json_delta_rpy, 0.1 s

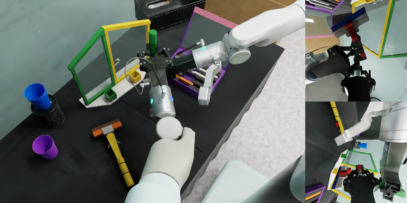R 518 45 204, 65 67 -35, 22 27 94, 12. L 533 22 287, 73 -68 8, 68 73 0, 22. Camera 213 419 840, 33 -40 -86, -78 -63 0

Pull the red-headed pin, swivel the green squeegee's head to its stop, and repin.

{"right": {"position": {"x": -0.7, "y": -2.3, "z": 1.0}, "grip": 0.00}, "left": {"position": {"x": -0.3, "y": -0.1, "z": -0.4}, "grip": 0.00}}
